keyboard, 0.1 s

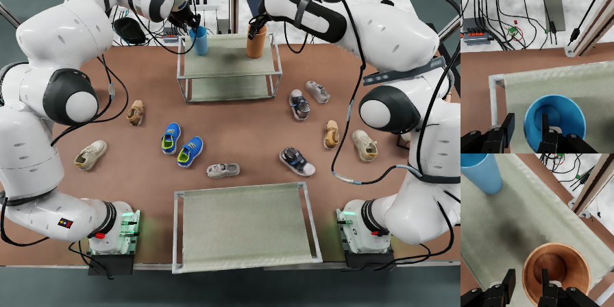R 91 618 770, -32 92 21, 59 2 80, 36. L -184 631 816, 7 92 38, 99 -3 -11, 36. Camera 932, -1 94 35, 100 1 0

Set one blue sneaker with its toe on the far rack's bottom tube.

R> a2 r6 s7 e1 L> a1 r2 s11 e1 z40
